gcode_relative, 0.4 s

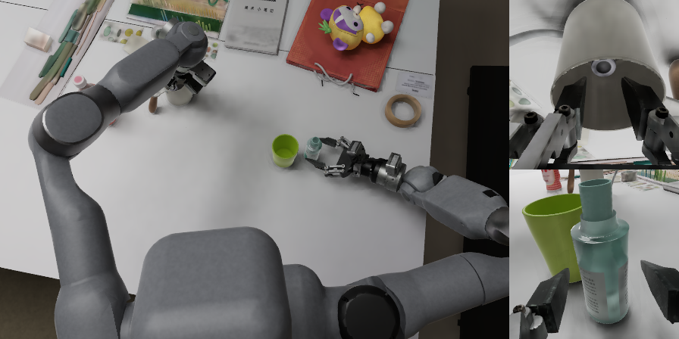R 434 -229 49, 49 82 -29, 86 -51 0, 65. L 665 155 64, 22 26 -94, -77 64 -1, 31. Camera 22 -45 1159, 31 -1 -95, -7 -100 -1

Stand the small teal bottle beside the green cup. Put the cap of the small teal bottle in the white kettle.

T1 G91 G1 X-4.7 Y-6.7 Z1.2 A0.0 B0.0 C0.0 S65.9
T2 G91 G1 X0.0 Y-0.9 Z1.7 A0.0 B0.0 C0.0 S29.8
